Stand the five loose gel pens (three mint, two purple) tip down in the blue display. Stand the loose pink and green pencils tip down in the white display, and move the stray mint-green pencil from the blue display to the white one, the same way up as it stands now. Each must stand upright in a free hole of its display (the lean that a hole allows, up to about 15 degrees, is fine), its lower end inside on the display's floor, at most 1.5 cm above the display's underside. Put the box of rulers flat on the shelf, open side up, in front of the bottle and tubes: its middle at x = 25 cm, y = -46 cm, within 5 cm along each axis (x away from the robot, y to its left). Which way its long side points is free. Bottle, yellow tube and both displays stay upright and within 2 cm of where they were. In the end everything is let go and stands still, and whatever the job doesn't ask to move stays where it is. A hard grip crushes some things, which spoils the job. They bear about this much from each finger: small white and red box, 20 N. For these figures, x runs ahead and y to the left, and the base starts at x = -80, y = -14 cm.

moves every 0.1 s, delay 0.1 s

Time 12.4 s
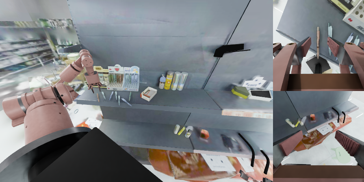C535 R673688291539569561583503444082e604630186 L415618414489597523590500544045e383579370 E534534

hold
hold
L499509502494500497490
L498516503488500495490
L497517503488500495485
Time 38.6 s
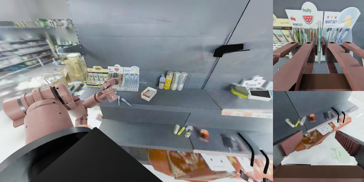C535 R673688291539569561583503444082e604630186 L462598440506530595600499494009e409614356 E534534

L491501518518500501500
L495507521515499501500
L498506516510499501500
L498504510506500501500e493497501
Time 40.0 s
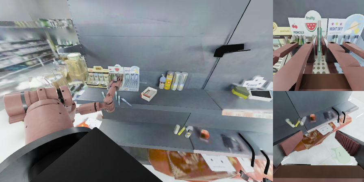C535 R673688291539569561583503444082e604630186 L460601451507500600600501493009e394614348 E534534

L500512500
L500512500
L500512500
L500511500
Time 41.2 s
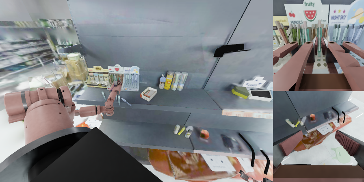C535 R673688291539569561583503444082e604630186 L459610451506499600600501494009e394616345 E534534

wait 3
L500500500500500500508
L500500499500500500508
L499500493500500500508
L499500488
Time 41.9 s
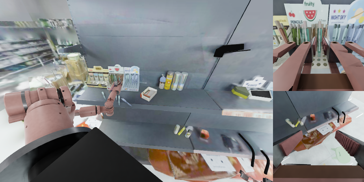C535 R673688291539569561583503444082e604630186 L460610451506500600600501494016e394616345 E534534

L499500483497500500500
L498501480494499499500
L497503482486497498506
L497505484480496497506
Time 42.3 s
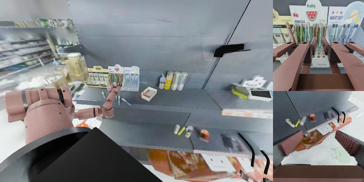C535 R673688291539569561583503444082e604630186 L458611443505508600600501495019e395618342 E534534

L499504485477495495508
L498505487474494496505
L501503488475495496507
L501501488476495495505
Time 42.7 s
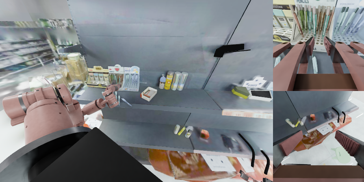C535 R673688291539569561583503444082e604630186 L456615437496545589600498505027e411618349 E534534

L499501488475495495507
L499500488475494495505
L499500488475494496507
L499501488475494496505
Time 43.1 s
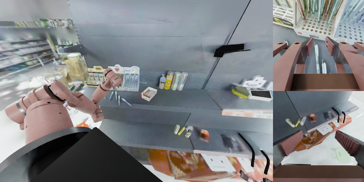C535 R673688291539569561583503444082e604630186 L454618430492577564599497516035e430608363 E534534

L498502488477494496508
L498502489478495496506
L498501492483496497500
L499499495489497498500
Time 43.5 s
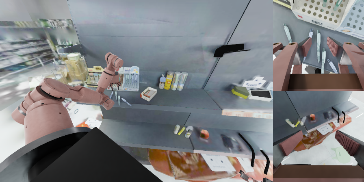C535 R673688291539569561583503444082e604630186 L453620424493594532597499525043e440596371 E534534

L500500498495499499500
hold
hold
hold
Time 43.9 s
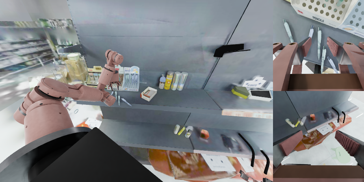C535 R673688291539569561583503444082e604630186 L453620423493597525596500527043e442592373 E534534

L500510501493501499491
L499520503485501498491
L499520504485499497484
L499518504487499497489
L499516502492500499494
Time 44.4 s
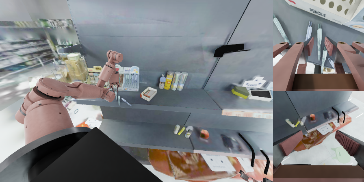C535 R673688291539569561583503444082e604630186 L453628425496600506597502526028e440588376 E534534

L499513501496500500500
L500509500
L500505500
L500503500500500500483
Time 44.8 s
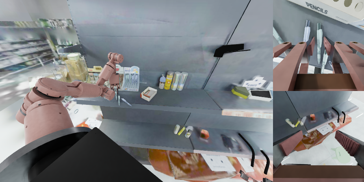C535 R673688291539569561583503444082e604630186 L453632425497600500597503526025e439587377 E534534

L500501500500500500483
L500500500500500500492e494500502
Le494500501
hold
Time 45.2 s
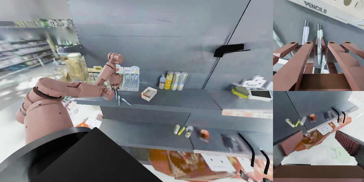C535 R673688291539569561583503444082e604630186 L453632425497600500597502526009e438587377 E534534

hold
hold
hold
hold
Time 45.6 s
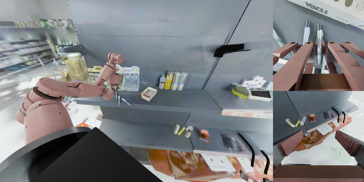C535 R673688291539569561583503444082e604630186 L453633425497600500597503526009e438587377 E534534

hold
hold
L502487500502500500500
L505474499504501500500
L515474503512503501500
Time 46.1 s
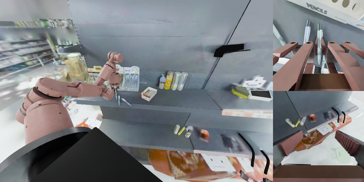C535 R673688291539569561583503444082e604630186 L453629425497600502597503526009e439587377 E534534

L522477507518504502500
L528480507522505502500
L532481509526505503500
L534482509526506503500
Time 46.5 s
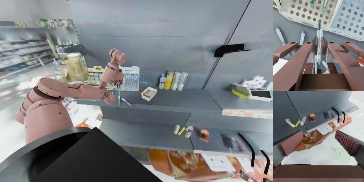C535 R673688291539569561583503444082e604630186 L463618429495594532598498521009e443591374 E534534

L534482509526506503500e497517492
L532482509526506504500e493515494
L532482508526507504500
L533482508526506503500
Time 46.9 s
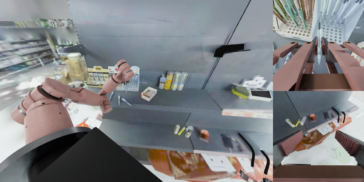C535 R673688291539569561583503444082e604630186 L478609433496573568599496511009e444598370 E534534

L533482508525506504500
L532482508525505504500
L532482508526505504500
L526487511524505503500
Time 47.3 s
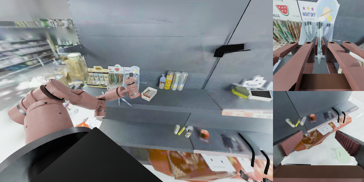C535 R673688291539569561583503444082e604630186 L493600437500540592600497501009e441603367 E534534

L520492515522505503500
L510499519519504502500
L503504521516503501500
L500505516511502501500e486497505
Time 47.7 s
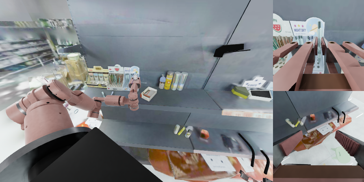C535 R673688291539569561583503444082e604630186 L501596445506508599600499494009e434605367 E534534

L499504511506501501500e492496505
L500501506
hold
hold
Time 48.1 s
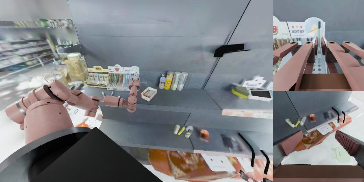C535 R673688291539569561583503444082e604630186 L501598449507500600600501493009e430605369 E534534

hold
L500504501
L500508503
L501509503
L500509502
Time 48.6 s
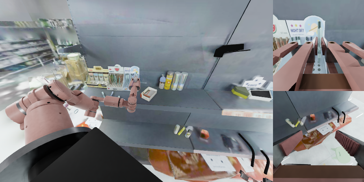C535 R673688291539569561583503444082e604630186 L501600449508500600600501492009e430605369 E534534

L500511501
L500512501
L500513500
L500513500
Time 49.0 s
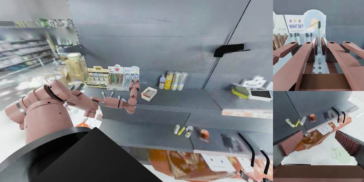C535 R673688291539569561583503444082e604630186 L500604450507499600600501493009e430606368 E534534

L500512500
L500511500
L500509500
L500507500
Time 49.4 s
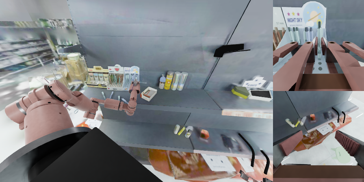C535 R673688291539569561583503444082e604630186 L500609450507499600600501493009e430607367 E534534

L500505500
L500503500
hold
hold
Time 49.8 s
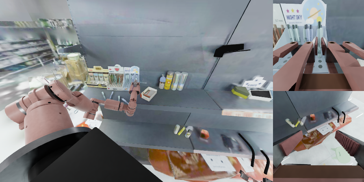C535 R673688291539569561583503444082e604630186 L500611451507499600600501493009e430607366 E534534

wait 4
L500500499500500500508
L500500499500500500508
L500500494500500500508
L499500489
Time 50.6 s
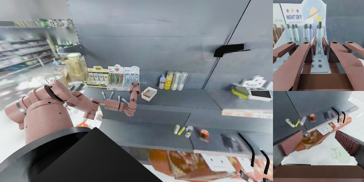C535 R673688291539569561583503444082e604630186 L500611450508499600600501492016e430608366 E534534

L495500483497500500500
L491500479495500500500
L480503482487500500505
L470505484480499501505
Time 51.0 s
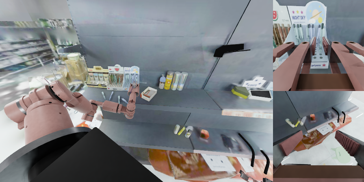C535 R673688291539569561583503444082e604630186 L498611442508507599600500492019e427609364 E534534

L464504486477499500508
L461506487474499500506
L460504487474498500507
L460503487474498500505
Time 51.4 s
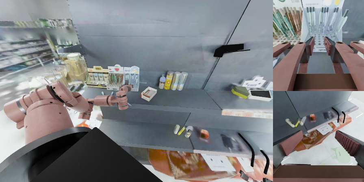C535 R673688291539569561583503444082e604630186 L481615435505544590600500494027e420607367 E534534

L461502487474499500507e491481514
L461502487475499499505e491480514
L460501488475498499507
L460502488474498500505
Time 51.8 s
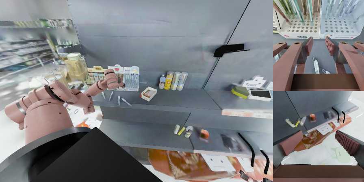C535 R673688291539569561583503444082e604630186 L463618429503577564600500496035e417599372 E534534

L463500489476499500508
L464500489477498500506
L475500492484498500500
L484500496490499499500e483484506
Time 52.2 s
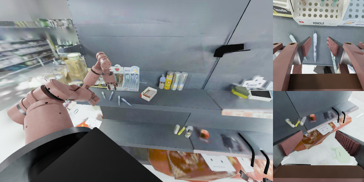C535 R673688291539569561583503444082e604630186 L447619424500595533600501499043e415591376 E534534

L492500498495500500500e484489504
L496499500
hold
hold
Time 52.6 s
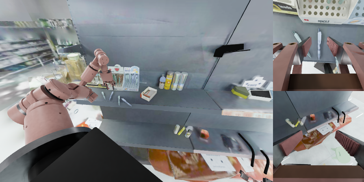C535 R673688291539569561583503444082e604630186 L443618424500596527600501499043e411587378 E534534

hold
L500508501494500500494
L500516501489500500494
L500517502488500501487
L501517502487500501491e499483508
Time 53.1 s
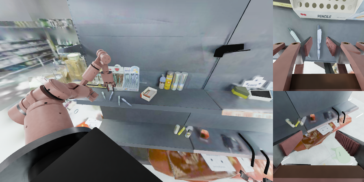C535 R673688291539569561583503444082e604630186 L444624423499599515600501499036e412585379 E534534

L501515501489500501490e498485507
L498513501492500501495
L500511501496500500500
L500510500
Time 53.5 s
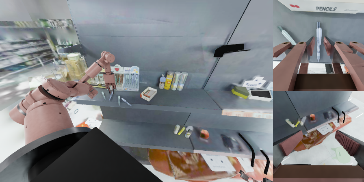C535 R673688291539569561583503444082e604630186 L444630424498600501600502499025e412581381 E534534

L500507500
L499505500
L500502500500500500483
L500501500500500500483
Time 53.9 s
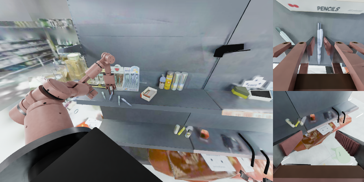C535 R673688291539569561583503444082e604630186 L443632424498600501600502499021e412581381 E534534

L500500500500500500491
hold
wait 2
L502488500502500500500
L504475499503500500500
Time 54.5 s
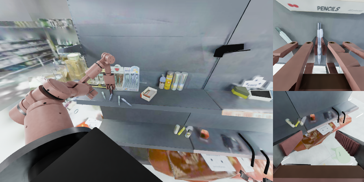C535 R673688291539569561583503444082e604630186 L444631424498600501600502499009e412581381 E534534

L514474503511501500500
L522477508519501499500
L528480510523502499500
L531481511525502499500e500509497
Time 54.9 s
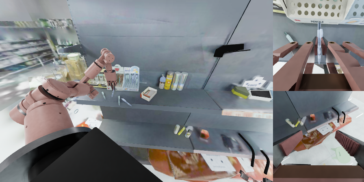C535 R673688291539569561583503444082e604630186 L451620427499597523600501499009e414582381 E534534

L532482511526502499500e500508498
L530482511526502500500
L531482510526502500500
L533483510526502500500
